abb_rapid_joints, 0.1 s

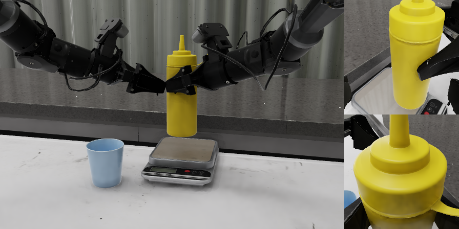R joints 21 120 -87 -88 -42 71, 463 44 194, 38 86 -33, 91 -41 -2, 62. L joints -5 99 -58 83 -43 -66, 434 104 201, 59 -72 -37, -77 -64 1, 100. Camera -270 -129 336, 93 24 -27, 25 -97 0
T_ROB_R: MoveAbsJ [20.9,120.2,-86.7,-87.8,-41.8,71.1], vmax, fine, tool0;
T_ROB_R: g_MoveTo 61.8;
T_ROB_L: MoveAbsJ [-5.4,99.1,-58.5,83.2,-42.5,-65.7], vmax, fine, tool0;
T_ROB_L: g_MoveTo 99.8;

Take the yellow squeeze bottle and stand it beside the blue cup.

T_ROB_R: MoveAbsJ [20.3,120.3,-90.0,-86.9,-39.8,73.5], vmax, fine, tool0;
T_ROB_R: g_MoveTo 51.5;
